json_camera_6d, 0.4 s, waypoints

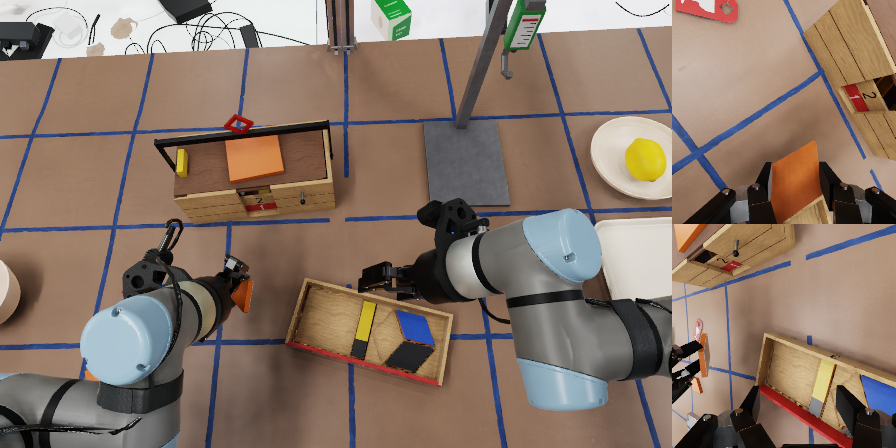R 70 105 685, -54 27 79, 84 24 49, 72. L -167 107 723, 12 -2 99, 46 -89 -8, 46. Camera 798, -5 -42 -91
{"right": {"position": [0.070, 0.105, 0.685], "rotation": [0.061, -0.933, 0.355, 0.836, 0.242, 0.492], "gripper": 0.072}, "left": {"position": [-0.167, 0.107, 0.723], "rotation": [-0.882, -0.461, 0.099, 0.455, -0.887, -0.079], "gripper": 0.046}}

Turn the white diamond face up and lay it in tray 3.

{"right": {"position": [0.084, 0.069, 0.664], "rotation": [-0.032, -0.961, 0.273, 0.558, 0.210, 0.803], "gripper": 0.072}, "left": {"position": [-0.086, 0.080, 0.697], "rotation": [-0.810, -0.307, 0.500, 0.186, -0.942, -0.279], "gripper": 0.006}}
